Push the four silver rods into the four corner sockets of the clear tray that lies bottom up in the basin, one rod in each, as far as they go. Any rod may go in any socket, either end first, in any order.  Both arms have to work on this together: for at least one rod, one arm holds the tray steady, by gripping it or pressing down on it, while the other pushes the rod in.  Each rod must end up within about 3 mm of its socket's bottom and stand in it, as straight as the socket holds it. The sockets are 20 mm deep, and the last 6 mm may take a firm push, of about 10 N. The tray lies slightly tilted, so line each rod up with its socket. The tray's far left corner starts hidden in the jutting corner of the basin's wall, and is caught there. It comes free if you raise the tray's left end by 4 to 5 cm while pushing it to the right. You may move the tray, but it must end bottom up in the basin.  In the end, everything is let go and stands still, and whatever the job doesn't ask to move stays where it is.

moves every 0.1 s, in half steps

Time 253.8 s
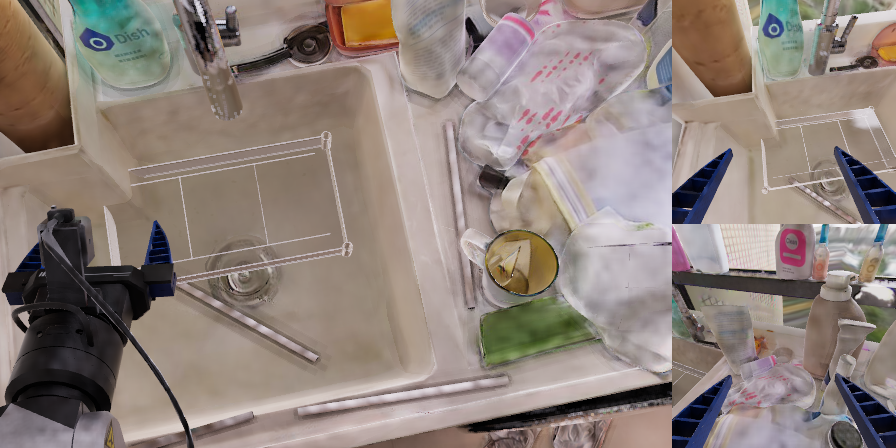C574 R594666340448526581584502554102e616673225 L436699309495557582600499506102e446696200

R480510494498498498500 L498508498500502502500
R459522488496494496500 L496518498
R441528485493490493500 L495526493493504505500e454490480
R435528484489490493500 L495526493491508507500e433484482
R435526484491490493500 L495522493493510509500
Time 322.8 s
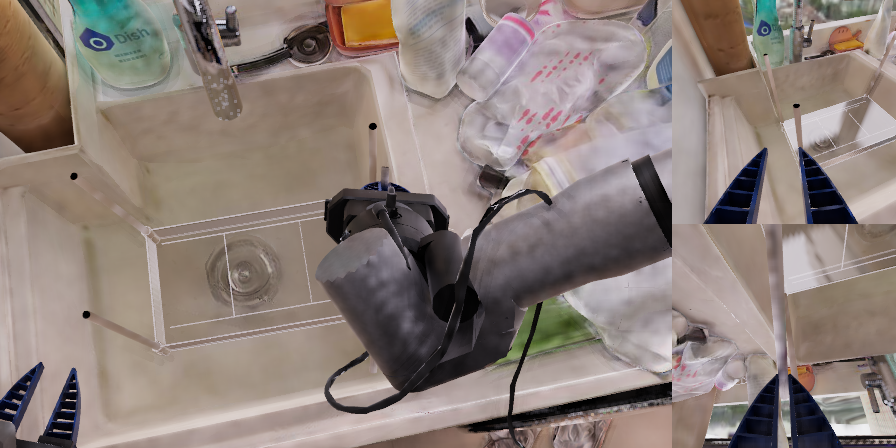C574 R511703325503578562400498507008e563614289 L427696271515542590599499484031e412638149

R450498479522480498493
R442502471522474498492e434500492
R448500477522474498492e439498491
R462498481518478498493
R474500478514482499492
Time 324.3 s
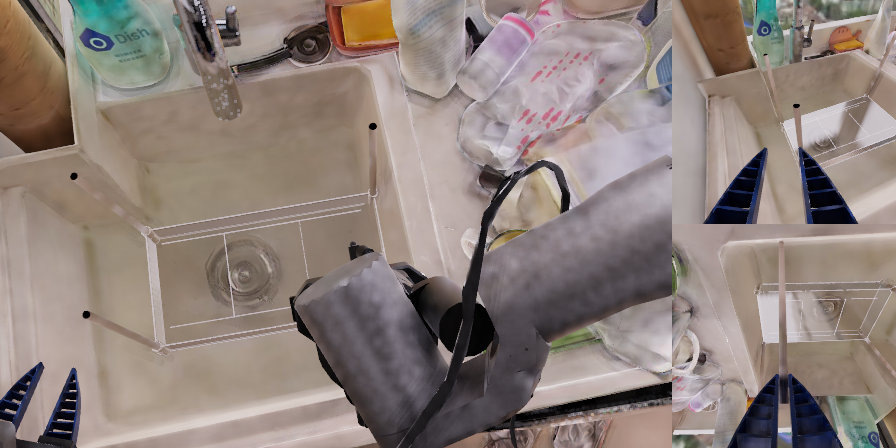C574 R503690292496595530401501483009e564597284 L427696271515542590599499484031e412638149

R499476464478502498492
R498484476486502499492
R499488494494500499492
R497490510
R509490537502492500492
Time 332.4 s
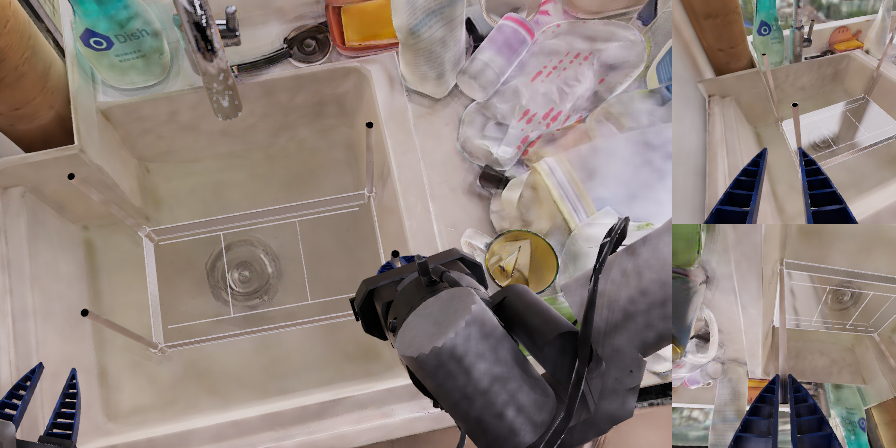C574 R514694300487587547405503468008e578601285 L427696271515542590599499484031e412638149

R505508484504498500493e488494501
R505510484504498500493e488494501
R507510487
R509510491
R509512493496500498493
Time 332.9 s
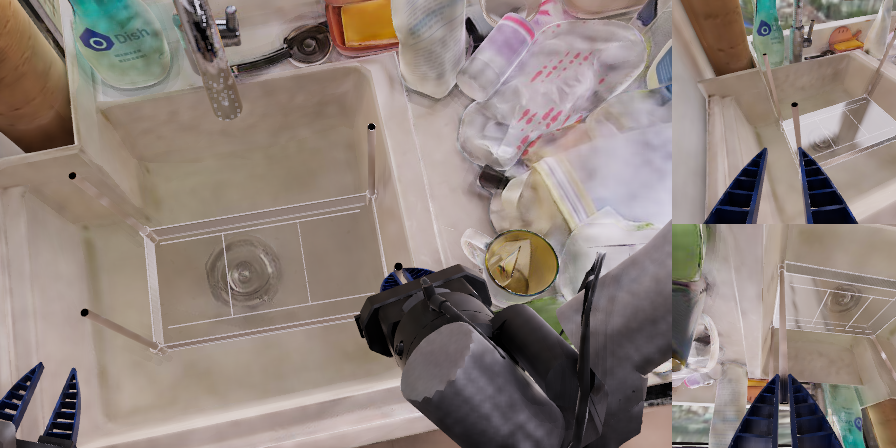C574 R515695297486586549406504467008e576601285 L427696271515542590599499484031e412638149

R509514493
R511516491
R513520489494502495492
R516522483492502495493
R500500500500500500493
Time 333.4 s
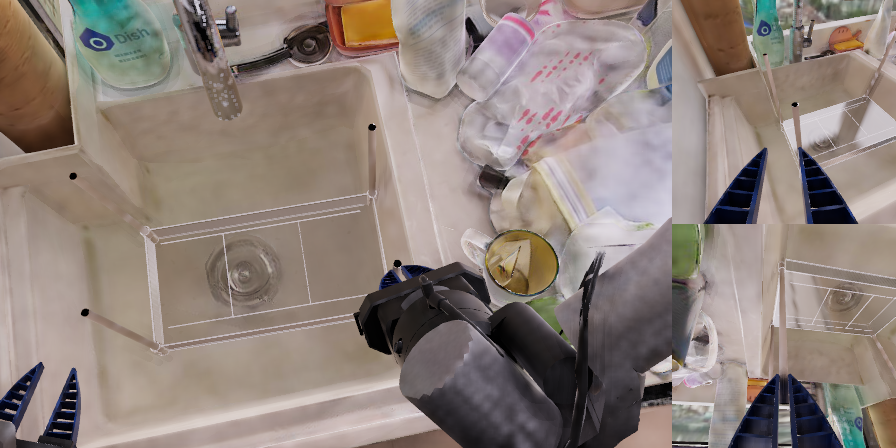C574 R515696298486586549406504467008e576602285 L427696271515542590599499484031e412638149

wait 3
R502502498500500500526
R502502498500500500526
R502502498498500500519
hold
hold
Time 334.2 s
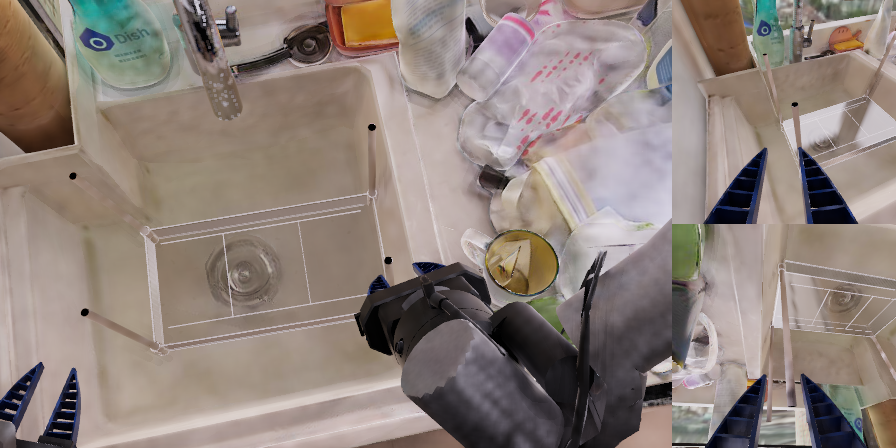C574 R515696298486586549406503467034e576601285 L427696271515542590599499484031e412638149

hold
hold
R503488492
R503476486
R502454482
R504442478
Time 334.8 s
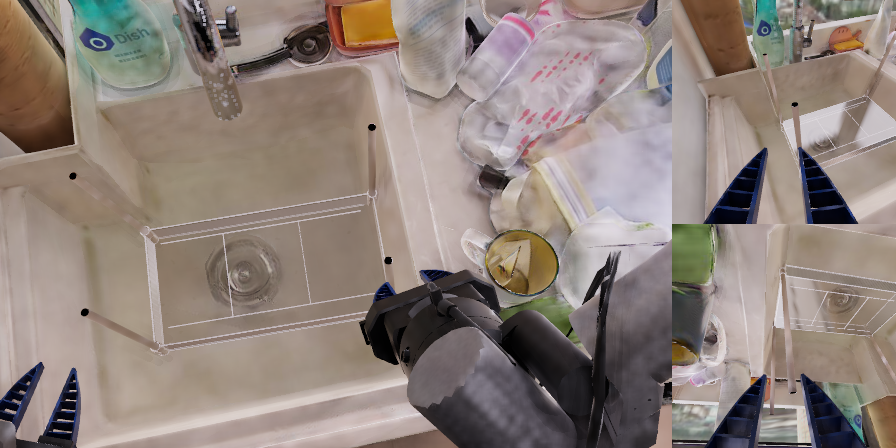C574 R516690294487587548405503468034e577598283 L427696271515542590599499484031e412638149

R502428482
R501422484
R497450494
R496480502
hold
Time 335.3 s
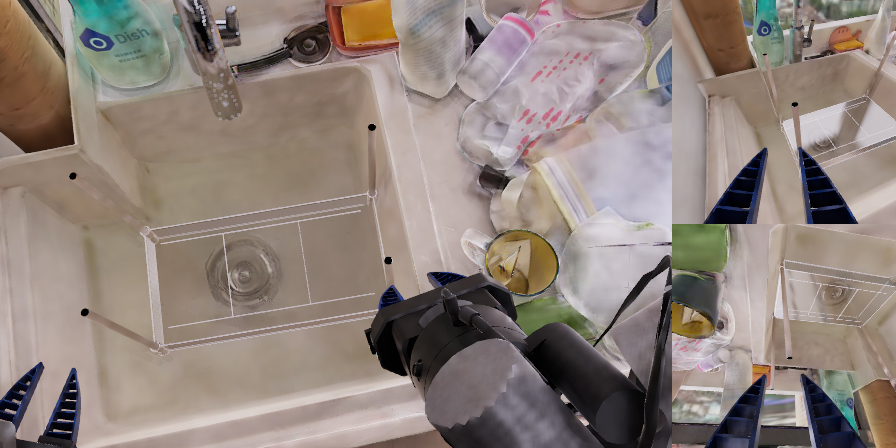C574 R517679292486586549406503467034e581590279 L427696271515542590599499484031e412638149

Re498506504
Re498506504
hold
hold
hold
